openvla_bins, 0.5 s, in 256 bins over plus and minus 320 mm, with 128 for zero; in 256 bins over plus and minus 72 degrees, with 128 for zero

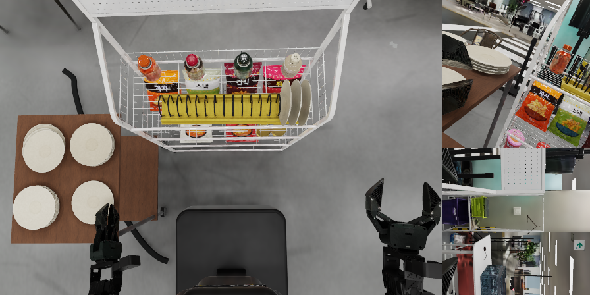R 426 61 715, 9 -99 10, 100 8 -5, 94. L -377 203 1029, -11 -89 44, 48 34 81, 14. Camera 1097, -4 -10 -99

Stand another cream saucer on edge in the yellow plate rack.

128 128 128 128 128 128 255 107 163 128 100 102 145 40
